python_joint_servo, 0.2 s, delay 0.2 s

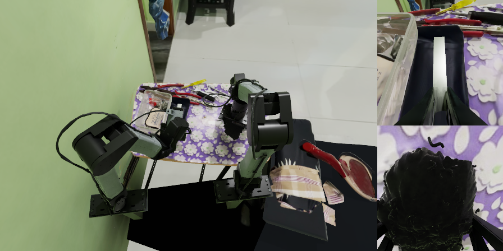R joints -4 95 53 -49 0 27, 264 -250 23, -1 0 -100, -53 -85 1, 83. L joints -52 100 31 27 -32 -22, 299 -7 29, 80 -17 -57, -24 -97 -4, 17. Camera -184 -27 875, 48 -3 -88, -11 -99 -2
right.servo_j([-0.076, 1.661, 0.931, -0.850, -0.002, 0.479])
right.gripper.move(0.083)
left.servo_j([-0.911, 1.749, 0.545, 0.466, -0.557, -0.391])
left.gripper.move(0.017)

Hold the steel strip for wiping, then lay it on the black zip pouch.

right.servo_j([-0.076, 1.661, 0.928, -0.850, -0.002, 0.479])
right.gripper.move(0.043)
left.servo_j([-0.926, 1.766, 0.528, 0.528, -0.597, -0.413])
left.gripper.move(0.000)
